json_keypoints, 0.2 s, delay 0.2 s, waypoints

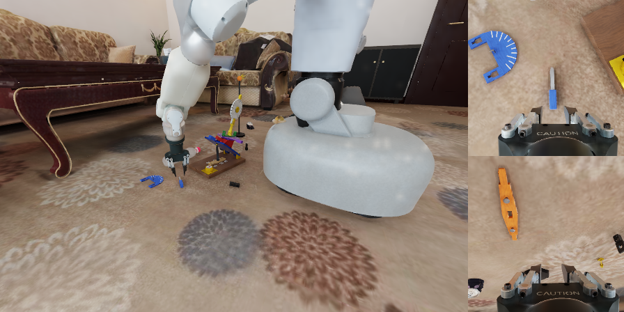R 283 -365 114, 77 -3 -64, 10 99 8, 32. L 445 343 70, 20 -17 -97, -60 -80 2, 33. Camera -126 840 474, 47 -78 -41, -86 -52 0
{"right": {"points": [190.9, -361.3, 190.6, 280.4, -390.4, 111.8, 285.7, -339.1, 115.9]}, "left": {"points": [421.2, 363.0, 186.1, 428.7, 321.3, 70.7, 460.6, 364.1, 69.7]}}

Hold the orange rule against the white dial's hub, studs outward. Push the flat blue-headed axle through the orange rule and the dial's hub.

{"right": {"points": [131.9, -406.5, 153.1, 211.7, -446.3, 68.6, 220.3, -394.5, 68.6]}, "left": {"points": [420.1, 362.2, 185.6, 427.5, 320.3, 70.1, 460.1, 364.0, 69.2]}}
